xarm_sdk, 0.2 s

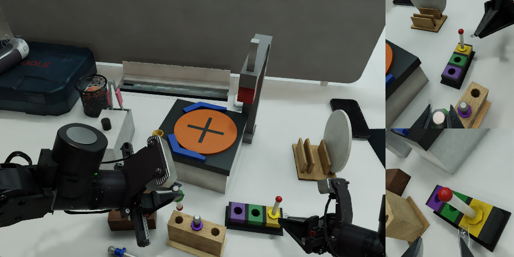R 287 -192 85, 43 78 -45, 55 -62 -56, 27. L 252 17 176, 48 -73 -49, -87 -46 -17, 13. Camera -26 -71 606, 70 15 -70, 20 -98 0
right.set_servo_cartesian([287.3, -191.7, 85.2, -128.8, -44.2, 0.2])
right.set_gripper_position(262)
left.set_servo_cartesian([252.1, 16.7, 176.4, -160.4, -59.0, -79.4])
left.set_gripper_position(130)

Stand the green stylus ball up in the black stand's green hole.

right.set_servo_cartesian([279.5, -171.4, 99.3, -127.3, -32.1, -1.9])
right.set_gripper_position(270)
left.set_servo_cartesian([250.8, 14.3, 184.6, -139.2, -58.2, -102.2])
left.set_gripper_position(0)
